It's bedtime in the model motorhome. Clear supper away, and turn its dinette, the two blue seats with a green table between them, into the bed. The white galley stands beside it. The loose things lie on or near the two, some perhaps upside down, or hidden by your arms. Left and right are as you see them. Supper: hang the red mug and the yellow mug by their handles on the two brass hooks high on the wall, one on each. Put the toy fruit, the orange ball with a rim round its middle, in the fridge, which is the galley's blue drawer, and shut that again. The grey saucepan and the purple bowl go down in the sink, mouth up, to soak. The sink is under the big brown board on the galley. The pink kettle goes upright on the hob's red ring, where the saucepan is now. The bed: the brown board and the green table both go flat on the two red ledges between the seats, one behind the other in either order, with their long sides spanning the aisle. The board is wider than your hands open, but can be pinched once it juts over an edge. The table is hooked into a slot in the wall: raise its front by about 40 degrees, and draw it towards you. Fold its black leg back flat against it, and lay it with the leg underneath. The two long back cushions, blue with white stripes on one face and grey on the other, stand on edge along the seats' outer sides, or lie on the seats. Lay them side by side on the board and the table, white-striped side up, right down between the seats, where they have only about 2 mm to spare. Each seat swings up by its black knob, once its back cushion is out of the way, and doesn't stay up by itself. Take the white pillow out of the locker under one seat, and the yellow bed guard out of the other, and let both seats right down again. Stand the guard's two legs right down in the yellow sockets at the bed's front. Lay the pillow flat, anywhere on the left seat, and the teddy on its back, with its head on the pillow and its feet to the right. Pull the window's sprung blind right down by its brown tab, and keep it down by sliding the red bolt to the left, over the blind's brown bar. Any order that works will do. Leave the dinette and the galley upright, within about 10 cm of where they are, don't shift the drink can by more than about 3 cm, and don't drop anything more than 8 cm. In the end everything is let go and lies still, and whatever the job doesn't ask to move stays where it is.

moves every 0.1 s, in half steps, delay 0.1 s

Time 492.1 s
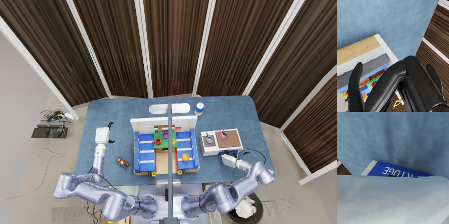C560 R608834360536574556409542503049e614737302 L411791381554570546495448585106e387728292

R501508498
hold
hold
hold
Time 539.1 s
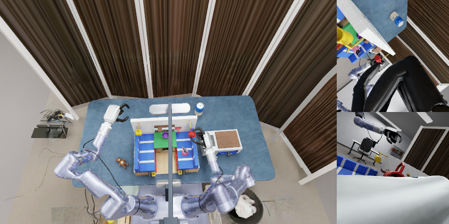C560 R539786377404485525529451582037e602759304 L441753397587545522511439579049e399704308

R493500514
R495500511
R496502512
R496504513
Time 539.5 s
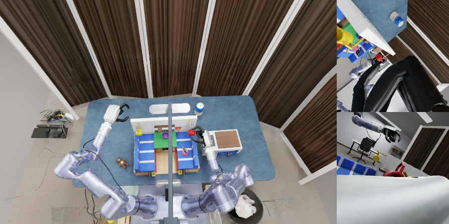C560 R539786380404485525529451582037e601760305 L441753397587545522511439579049e399704308

R496502513
R496502513
R497502510
R497502510
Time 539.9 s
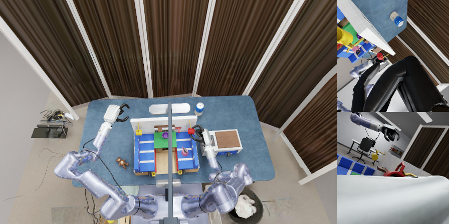C560 R538787382404485525529451582037e599760306 L441753397587545522511439579049e399704308

R496502512
R496504513
R496504513
R496502512
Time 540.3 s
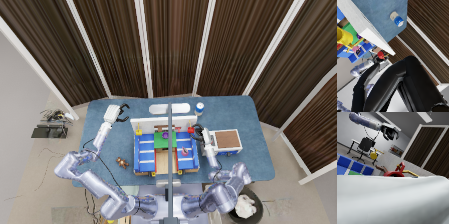C560 R538788385404485525529451582037e598760307 L441753397587545522511439579049e399704308

R496506507
R496512503
R497514501
R496514498
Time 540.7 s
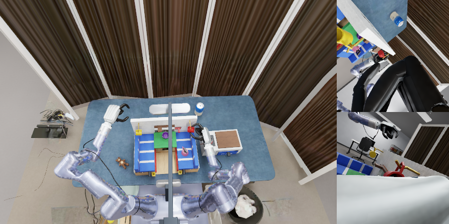C560 R538789386404485525529451582037e597762307 L441753397587545522511439579049e399704308

R496514500
R496518500
R500500500500500500490
hold
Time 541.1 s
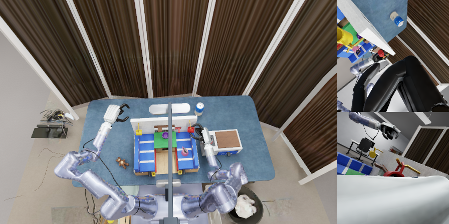C560 R538790386405483525530450581037e595763307 L441753397587545522511439579049e399704308

hold
hold
hold
R502502501500500500523
R500502500502500501523
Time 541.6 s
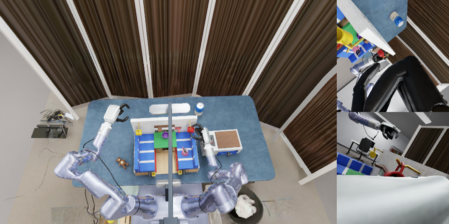C560 R538790386404484525530450582037e595763307 L441753397587545522511439579049e399704308

R500502500500500500517
R496500498500500500506
hold
hold
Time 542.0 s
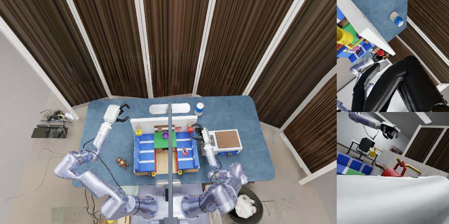C560 R538790386404484525530450581047e595763307 L441753397587545522511439579049e399704308

hold
R529504492
R556508486
R547508490
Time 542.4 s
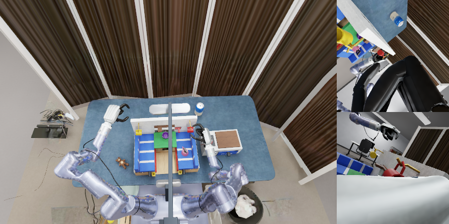C560 R542791385405483525530451582048e597762306 L441753397587545522511439579049e399704308

R543500495491502487528
R556494495481500479528
R574488499477504475514
R563490500474504471505
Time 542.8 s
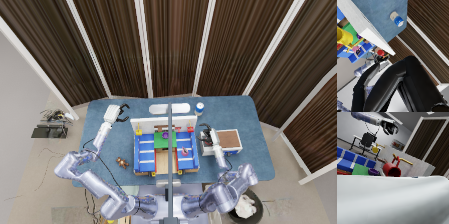C560 R553790384404495527526455585071e606752305 L441753397587545522511439579049e399704308

R558488500474504471500
R560490501474504471500
R556492504474500471500
R555496505475496470500
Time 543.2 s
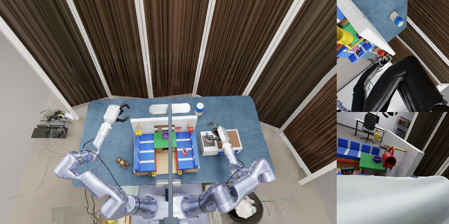C560 R566789384406520528520467592072e614730304 L441753397587545522511439579049e399704308

R554500505475494470500
R554506505477492470500
R553512506477488470500
R550516507477486470500
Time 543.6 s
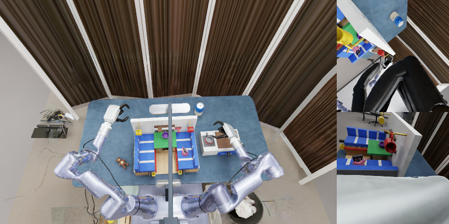C560 R577789385411542518511481598072e613711305 L441753397587545522511439579049e399704308

R547518508479484470500
R547522508479482470500
R547526508479480470500
R547526508479478470500
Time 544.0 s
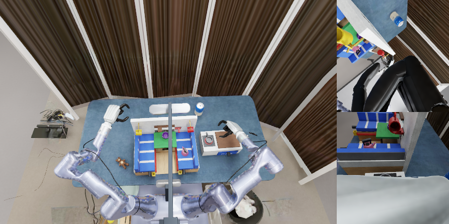C560 R587793386420560500498496600072e609703309 L441753397587545522511439579049e399704308

R546528507479478470500
R541532507480476468500
R538532508485476468500
R534532508488476467500
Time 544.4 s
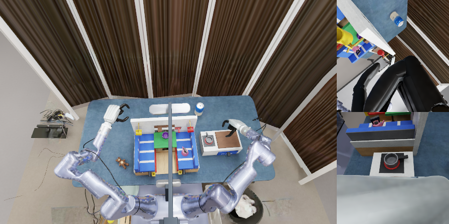C560 R597799388435574480485512598072e603704316 L441753397587545522511439579049e399704308

R530532508492478467500
R524530510496480469500
R514518507498488481500
R510516507500488482500
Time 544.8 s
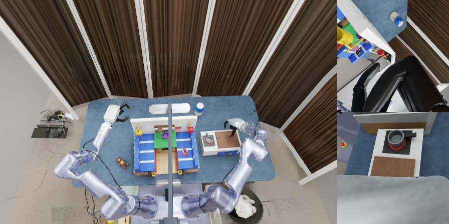C560 R603804390456584469475522594072e598707322 L441753397587545522511439579049e399704308

R510520507502488479500
R505520507504488479500
R500510504503494490500
R499506506504496493500
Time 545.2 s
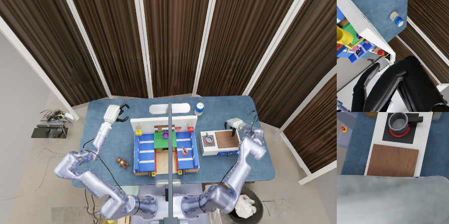C560 R605808391470590467471524592072e596707323 L441753397587545522511439579049e399704308

R503508508504492488500
R503510508502494487500
R503510508502492487500
R499512506503492490500
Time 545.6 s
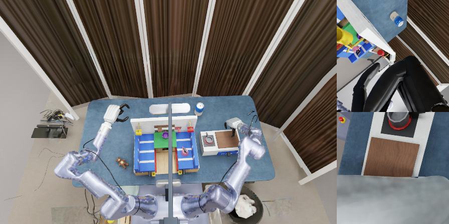C560 R607810392480592468468525591072e596707324 L441753397587545522511439579049e399704308

R500508504503496495500
R498504499
hold
hold
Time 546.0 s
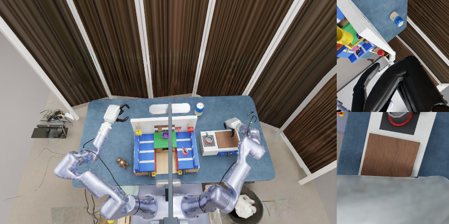C560 R607811392484593468467525591072e596708324 L441753397587545522511439579049e399704308

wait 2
R502524501
R502550501
R499540479
R498514463
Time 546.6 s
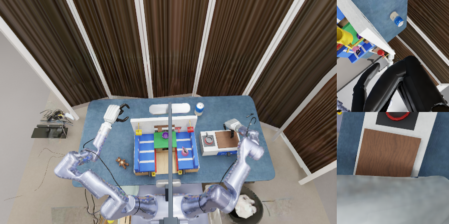C560 R607817392484594468466525591072e597711324 L441753397587545522511439579049e399704308

R505498460
R505498458
R505498460
R504498462
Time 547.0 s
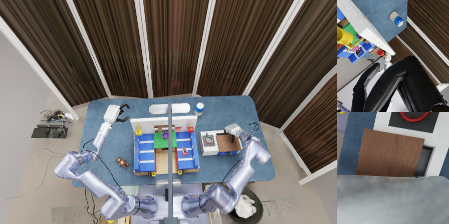C560 R608818384484594468466525591072e602708319 L441753397587545522511439579049e399704308

R503474481
R501450503
R489458486504508509500
R479484449508518520500
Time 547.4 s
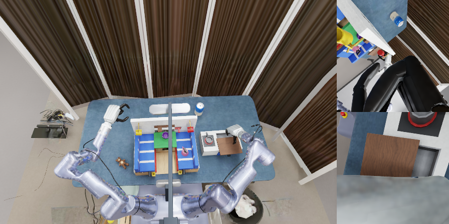C560 R608812380482593469468524592072e604702314 L441753397587545522511439579049e399704308

R482498428508530529500
R481492435510532530500
R477490439510530530500e538500429
R477490439510530530500e530502437
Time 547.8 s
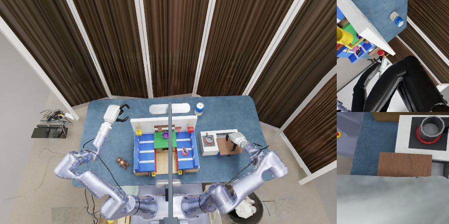C560 R603811366461590480481514597072e612700301 L441753397587545522511439579049e399704308

R480490438511530528500
R480492438511530528500
R482490442506528528500
R481488444502528528500
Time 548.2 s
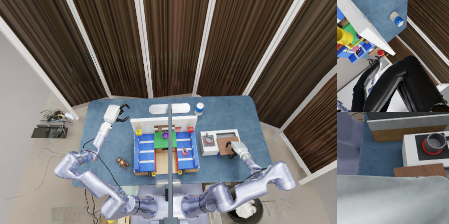C560 R599809353441581496500505600072e616701290 L441753397587545522511439579049e399704308

R484484447497526528460
R486482453493526528460
R488480458490524524486
R487480460489522526500
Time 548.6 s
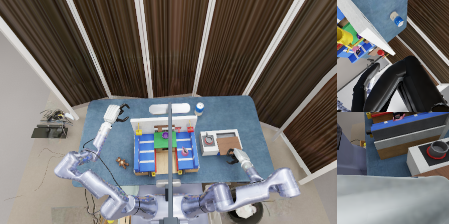C560 R595806343426567507518510598035e617699284 L441753397587545522511439579049e399704308

R490480462487522525500
R489480463483520525500
R489478468481520524500
R492480467482518522500
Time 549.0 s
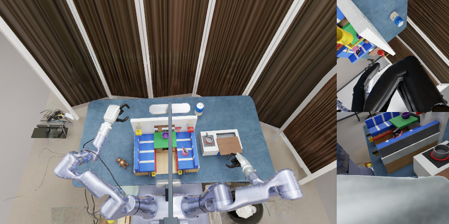C560 R592801336415551515531525592035e614693281 L441753397587545522511439579049e399704308

R491482469481518524500
R492486471481518524500
R493488479482518522500
R496492482483518521500
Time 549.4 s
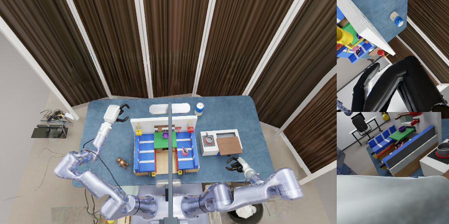C560 R590797330410536523538544581035e611687281 L441753397587545522511439579049e399704308

R499496488481518520500
R499500493480518521500
R500506500482518522500
R501512503481518520500
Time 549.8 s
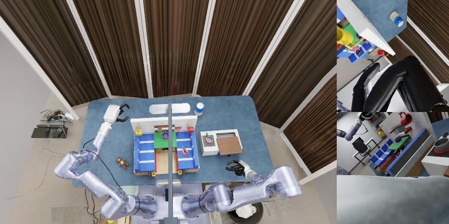C560 R590796329409524535542562567035e609685283 L441753397587545522511439579049e399704308

R503518508481518520500
R505520516481520520500
R508528520479520519500
R508532524478518521500
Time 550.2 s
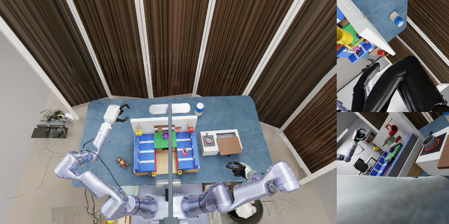C560 R592799332414515548541577549035e610688288 L441753397587545522511439579049e399704308

R507534526479518519500
R504532527481518520500
R506532528480520521500
R507534526480520521500
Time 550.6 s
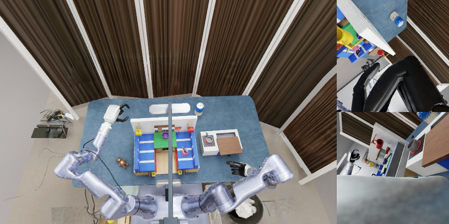C560 R595805338422511561535589529035e611695298 L441753397587545522511439579049e399704308

R504532527481518520500
R504532527479518519500
R505532530478520521500
R504532527480520521500
